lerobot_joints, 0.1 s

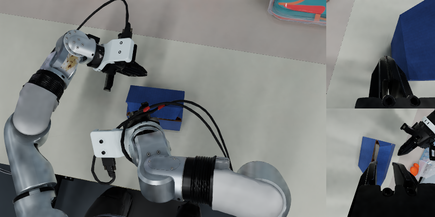R joints -130 -38 80 -23 70 64 26, 246 66 206, 41 31 -86, 78 38 50, 23. L joints -85 53 -93 49 -69 -8 -68, 372 99 116, 13 -79 -59, -98 -17 2, 0. Camera 115 -26 899, 24 7 -97, 28 -96 0
{"right_j1.pos": -130.3, "right_j2.pos": -37.7, "right_j3.pos": 79.7, "right_j4.pos": -23.3, "right_j5.pos": 69.6, "right_j6.pos": 64.4, "right_j7.pos": 25.8, "right_grip.pos": 28, "left_j1.pos": -84.5, "left_j2.pos": 52.8, "left_j3.pos": -92.8, "left_j4.pos": 49.4, "left_j5.pos": -69.4, "left_j6.pos": -8.1, "left_j7.pos": -68.4, "left_grip.pos": 0}

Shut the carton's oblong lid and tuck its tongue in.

{"right_j1.pos": -132.2, "right_j2.pos": -35.2, "right_j3.pos": 81.8, "right_j4.pos": -23.2, "right_j5.pos": 67.2, "right_j6.pos": 65.5, "right_j7.pos": 26.5, "right_grip.pos": 28, "left_j1.pos": -82.8, "left_j2.pos": 52.2, "left_j3.pos": -93.0, "left_j4.pos": 49.3, "left_j5.pos": -69.1, "left_j6.pos": -9.5, "left_j7.pos": -67.8, "left_grip.pos": 0}
